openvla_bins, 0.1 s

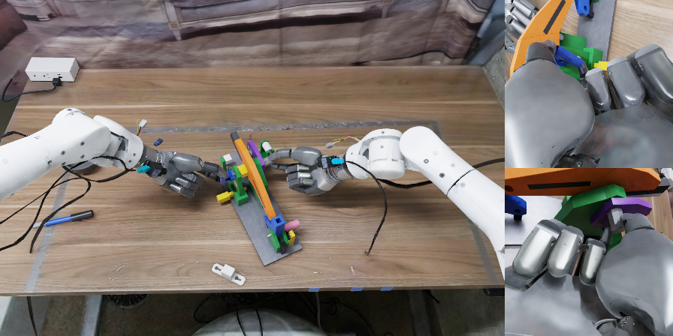R 47 -18 944, -98 -11 16, -6 -60 -80, 15, tips -39 -149 233, -39 -176 234, -14 -141 137, 7 -140 130, 21 -146 122. L -70 26 913, 90 42 -6, -11 38 92, 39, tips -62 147 220, -63 197 221, -25 149 131, -6 151 126, 10 156 118. Camera 877, 0 -57 -82

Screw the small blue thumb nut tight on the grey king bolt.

128 128 128 128 128 128 0 128 128 128 128 128 128 128 128 128 128 128 128 128 128 128 129 128 128 129 127 128 0 128 128 128 128 128 128 128 128 128 128 128 128 128 128 128
